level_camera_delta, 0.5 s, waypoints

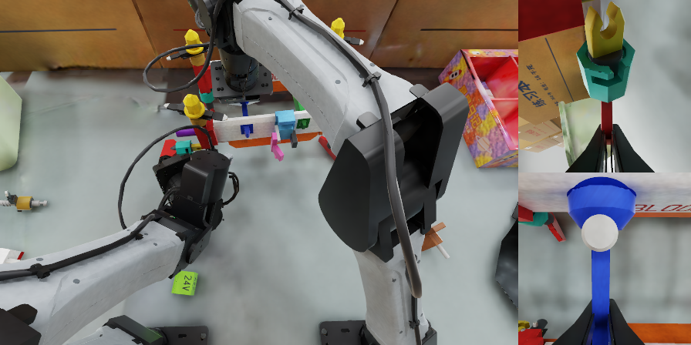R -32 405 361, -2 96 29, 99 -1 11, 10. L -189 462 247, -56 36 75, 6 92 -40, 7. Camera 553, 0 90 43, 100 0 0

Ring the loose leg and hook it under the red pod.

R500496506495500500490 L498492498494500503493
